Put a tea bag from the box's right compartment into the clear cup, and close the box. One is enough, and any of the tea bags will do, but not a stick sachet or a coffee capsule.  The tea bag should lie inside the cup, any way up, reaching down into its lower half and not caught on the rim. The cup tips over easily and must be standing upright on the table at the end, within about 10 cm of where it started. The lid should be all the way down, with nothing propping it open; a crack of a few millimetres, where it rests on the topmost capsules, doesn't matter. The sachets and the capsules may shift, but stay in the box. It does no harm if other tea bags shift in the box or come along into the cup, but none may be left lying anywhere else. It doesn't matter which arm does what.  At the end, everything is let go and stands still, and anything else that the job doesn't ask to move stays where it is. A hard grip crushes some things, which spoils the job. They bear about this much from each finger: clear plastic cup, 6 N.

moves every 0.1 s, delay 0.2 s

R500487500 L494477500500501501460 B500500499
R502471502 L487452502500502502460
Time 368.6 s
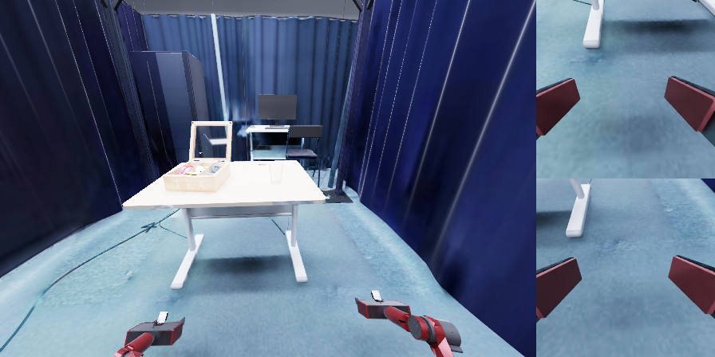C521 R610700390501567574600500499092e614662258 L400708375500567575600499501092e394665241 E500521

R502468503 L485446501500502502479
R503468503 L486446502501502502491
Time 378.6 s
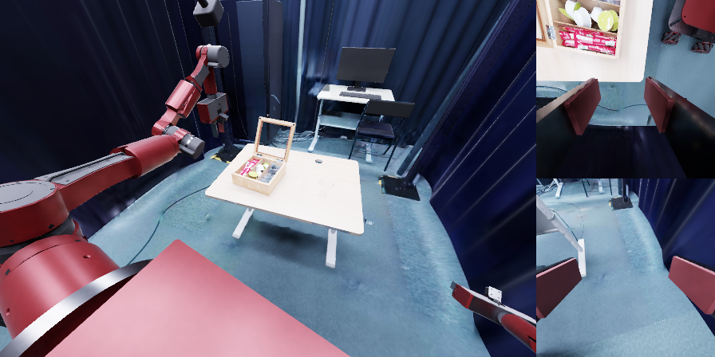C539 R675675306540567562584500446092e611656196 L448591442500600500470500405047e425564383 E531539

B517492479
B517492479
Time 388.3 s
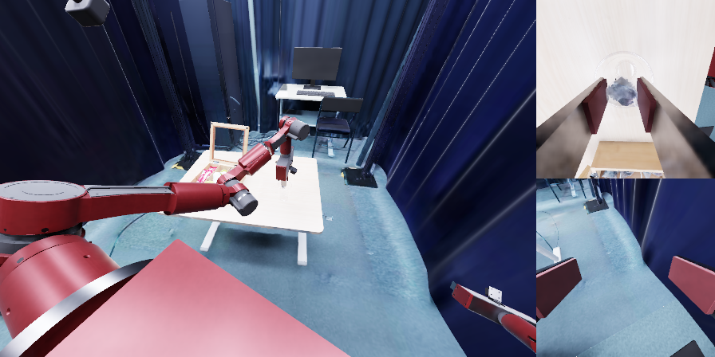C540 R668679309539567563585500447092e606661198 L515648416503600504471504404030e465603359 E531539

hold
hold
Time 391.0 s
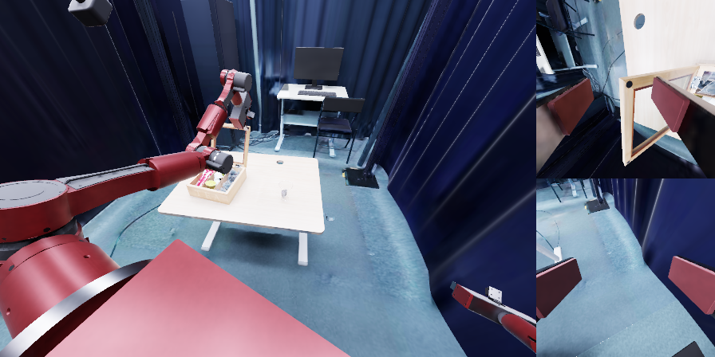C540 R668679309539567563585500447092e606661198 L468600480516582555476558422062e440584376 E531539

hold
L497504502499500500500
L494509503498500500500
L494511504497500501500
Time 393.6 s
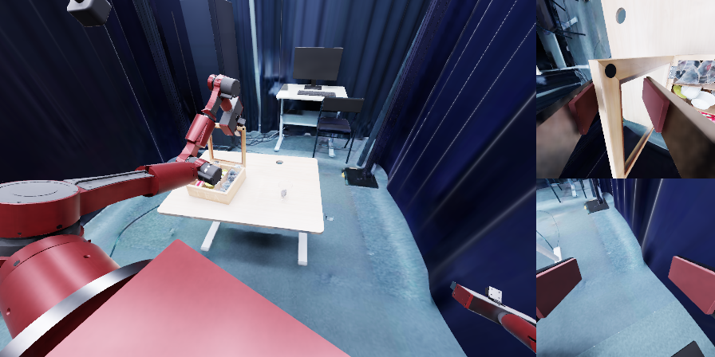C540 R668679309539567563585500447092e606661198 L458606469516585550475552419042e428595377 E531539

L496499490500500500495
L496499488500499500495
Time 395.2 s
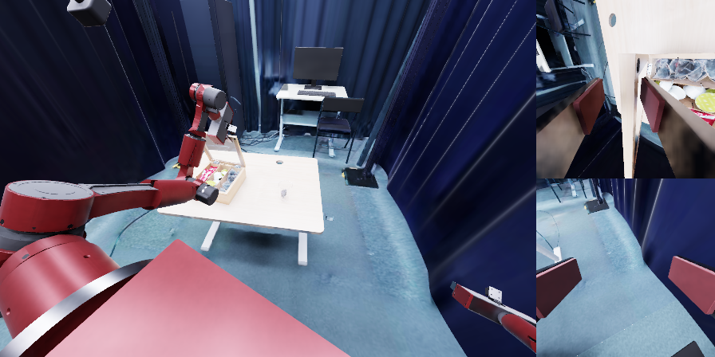C540 R668679309539567563585500447092e606661198 L451604449517580557476559423038e424612370 E531539

L496503488503500500500
L496504488503500499500
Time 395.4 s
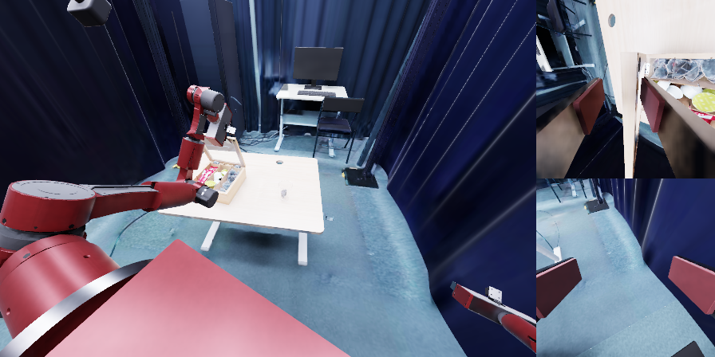C540 R668679309539567563585500447092e606661198 L450605447518580558477560424038e424615369 E531539

L496504488
L496503490501500499500
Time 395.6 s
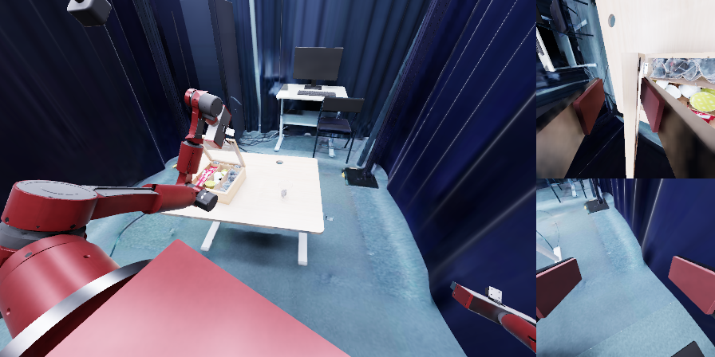C540 R668679309539567563585500447092e606661198 L449605444518578560477562425038e423617367 E531539

L497504490502500499500
L496505489503500499500
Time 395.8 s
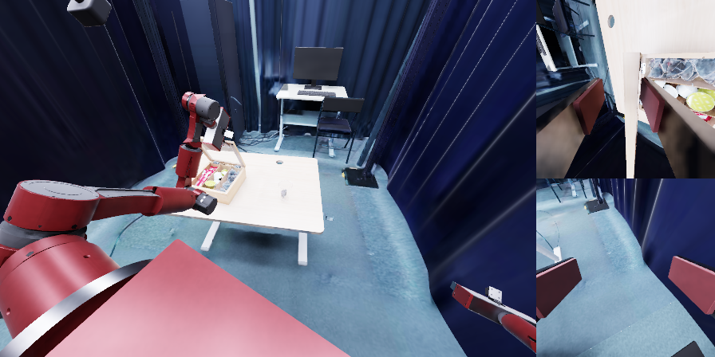C540 R668679309539567563585500447092e606661198 L448606442518577561477563426038e423620366 E531539

L496506488
L496506488502499500500
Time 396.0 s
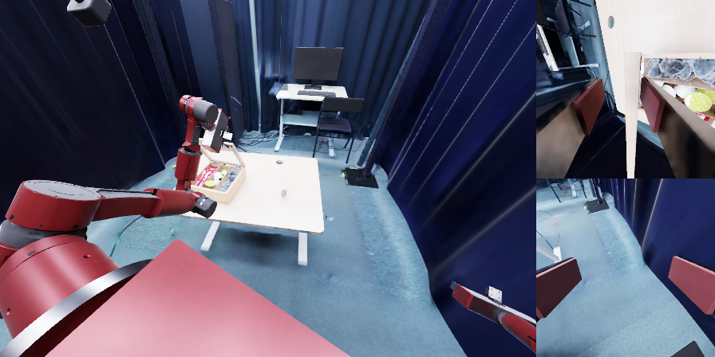C540 R668679309539567563585500447092e606661198 L448607439519576562477565427038e422622364 E531539

L497505491502499499500
L497506491502500499500
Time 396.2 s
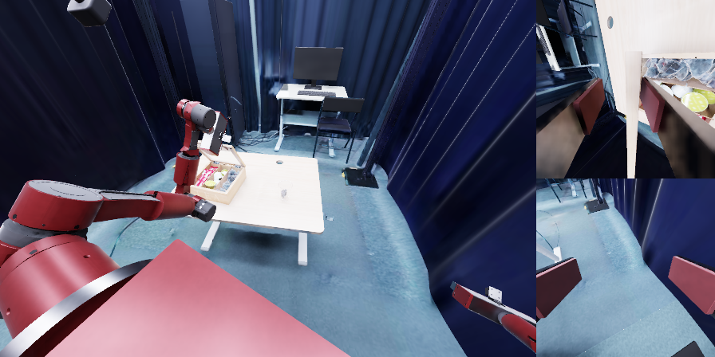C540 R668679309539567563585500447092e606661198 L447608438519575563477566428038e421624363 E531539

L497507489
L496508489502500500500
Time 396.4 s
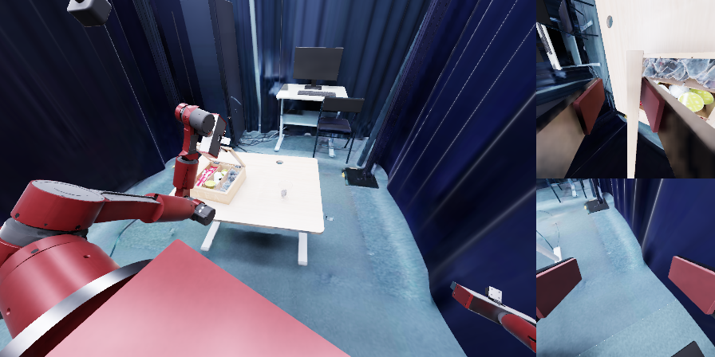C540 R668679309539567563585500447092e606661198 L446609435519574564478567429038e421627361 E531539

L496508490503500499500
L497507491
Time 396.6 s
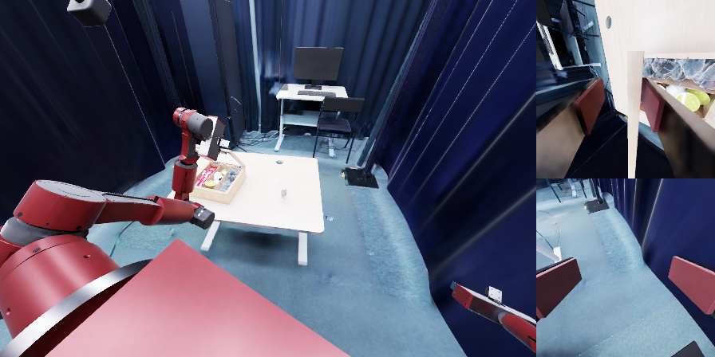C540 R668679309539567563585500447092e606661198 L446610433520573565478568430038e420629359 E531539

L498507491501500500500
L497509491502500499500
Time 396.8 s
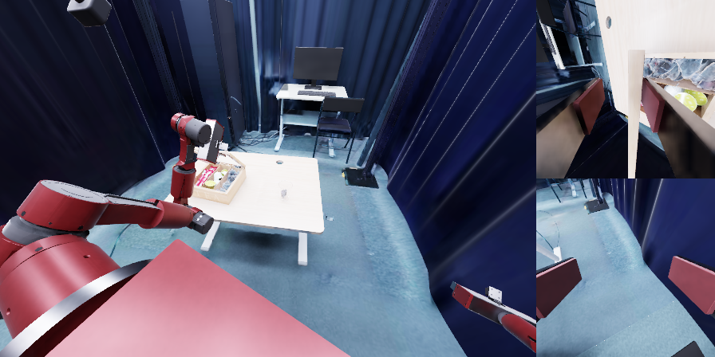C540 R668679309539567563585500447092e606661198 L445613430520572567479570431038e419633356 E531539

L497509491
L497510490502500500500
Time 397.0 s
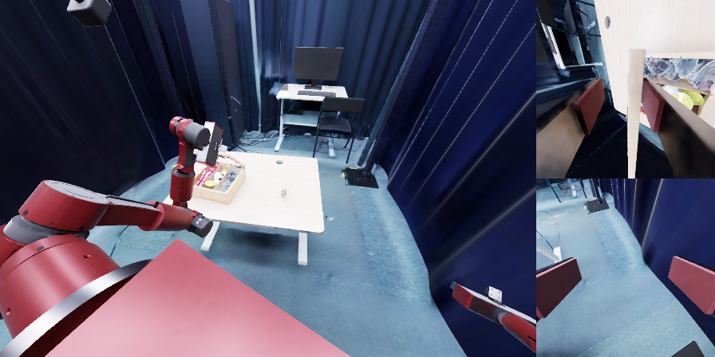C540 R668679309539567563585500447092e606661198 L444614428520571568480571432038e419635354 E531539

L497508492
L497509493501500499500
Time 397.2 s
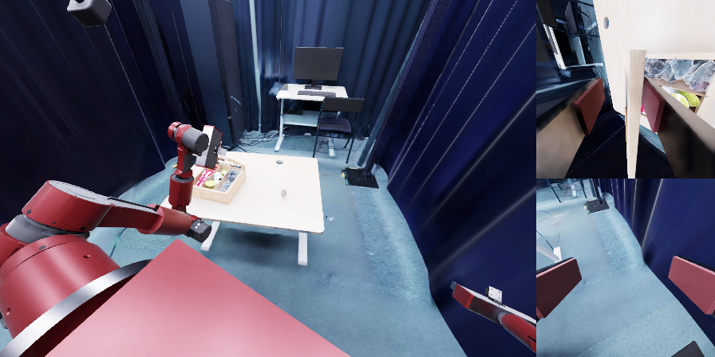C540 R668679309539567563585500447092e606661198 L444616427521570568480571433038e418638352 E531539

L498510493502500499500
L498510492
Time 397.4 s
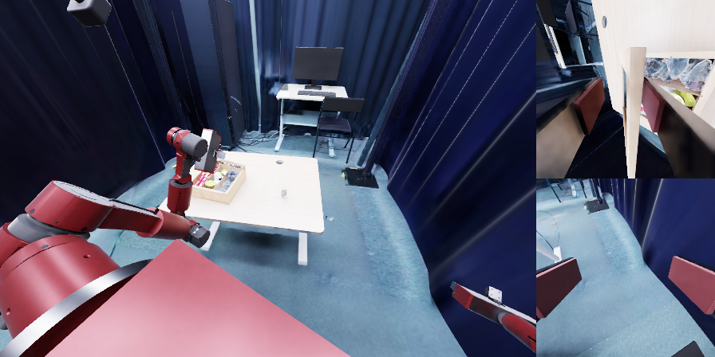C540 R668679309539567563585500447092e606661198 L443618425520569569480572434038e417640349 E531539

L497511491502500500500
L497509493
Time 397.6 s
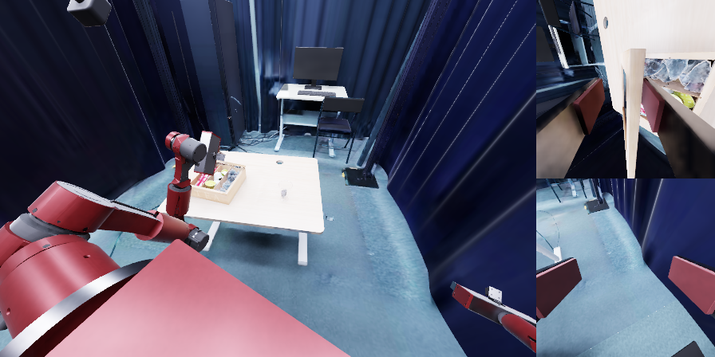C540 R668679309539567563585500447092e606661198 L442620423521567571481574435038e416643345 E531539

L498511493501500499500
L498511493502500499500
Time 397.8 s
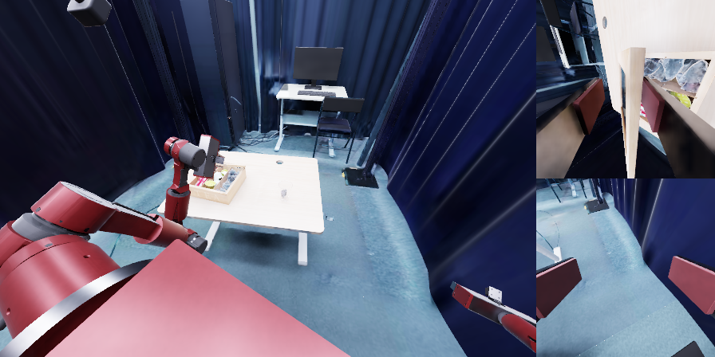C540 R668679309539567563585500447092e606661198 L441622421521567572481575436038e415646342 E531539

L498512493502500500500
L498512493502500500500
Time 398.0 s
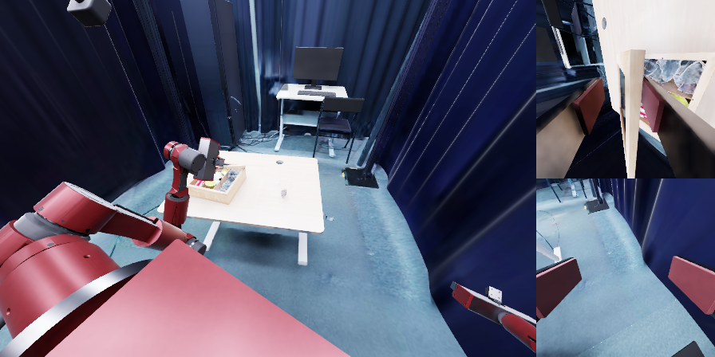C540 R668679309539567563585500447092e606661198 L442624420522565573481576438038e414648339 E531539

L498510494
L498510495501500499500
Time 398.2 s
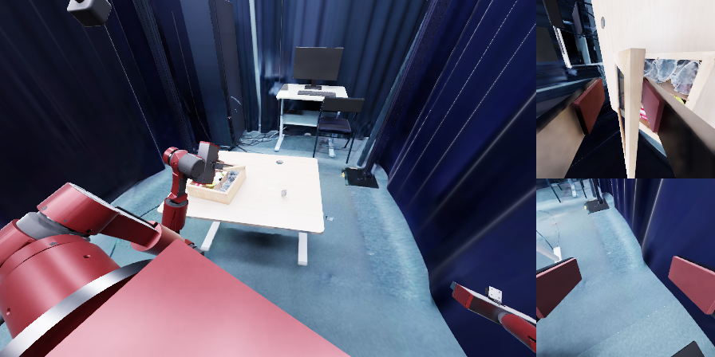C540 R668679309539567563585500447092e606661198 L441626419522564573481577439038e414650336 E531539

L498511495502500499500
L498513494502500499500
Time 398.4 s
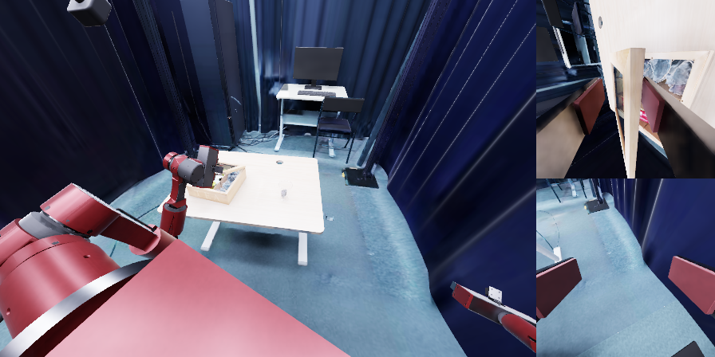C540 R668679309539567563585500447092e606661198 L441629417522563574482577439038e412653331 E531539

L498514494502500500500e502511475
L498511495e504508480
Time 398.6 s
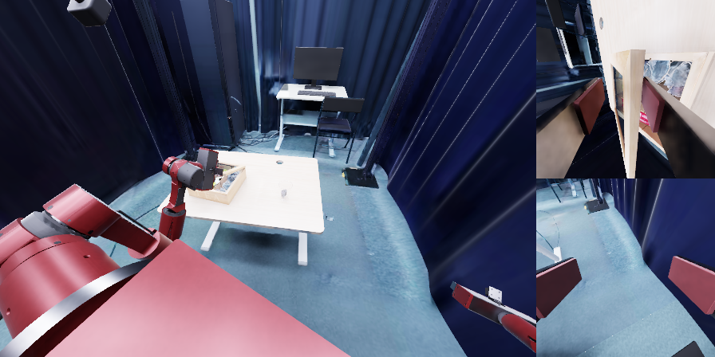C540 R668679309539567563585500447092e606661198 L441631416523562575482579441038e412655327 E531539

L499511496501500499500
L499512496502500499500
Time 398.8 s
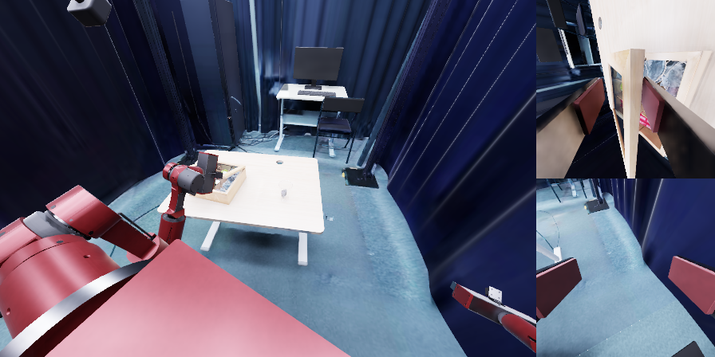C540 R668679309539567563585500447092e606661198 L440634415523561576482579442038e412657322 E531539

L498514495502500499500
L498514495502500499500
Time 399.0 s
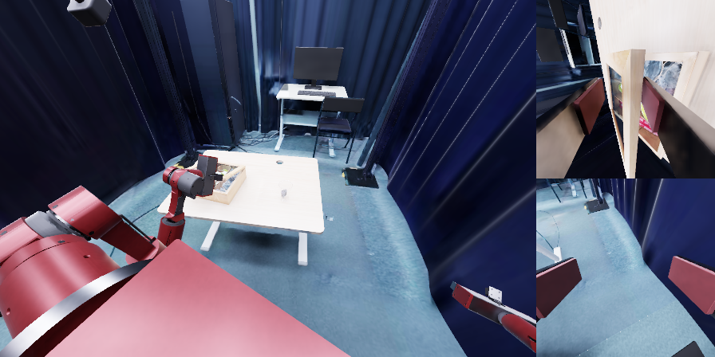C540 R668679309539567563585500447092e606661198 L440636414523559577483580443038e412659318 E531539

L499511496
L499512497501500500500
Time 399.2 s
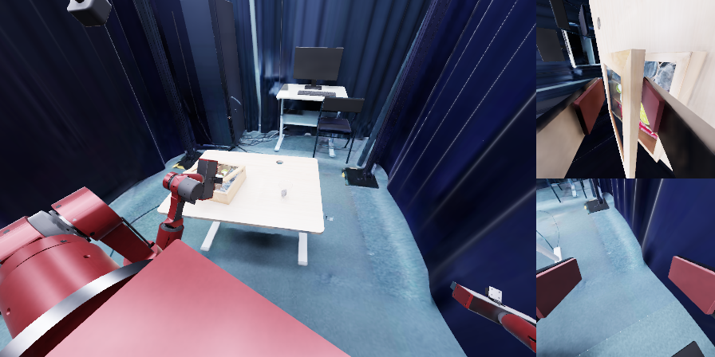C540 R668679309539567563585500447092e606661198 L440638414524558578483581444038e411660314 E531539

L499513498502500500500
L499514497502500500500
